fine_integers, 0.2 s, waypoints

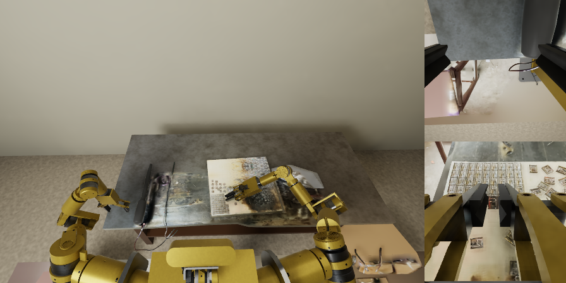R 433 -139 78, -5 73 -68, 100 7 0, 12. L 345 482 129, 0 0 -100, -4 -100 0, 91. Camera -122 -19 1255, 65 -2 -76, -3 -100 1
43282,-13915,7824,-16576,-17881,-7313,1223,34516,48200,12901,31396,-589,-10,9100

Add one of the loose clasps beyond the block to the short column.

42061,-13732,6196,-16458,-17808,-7309,0,34515,48205,12897,31395,-582,-18,9100
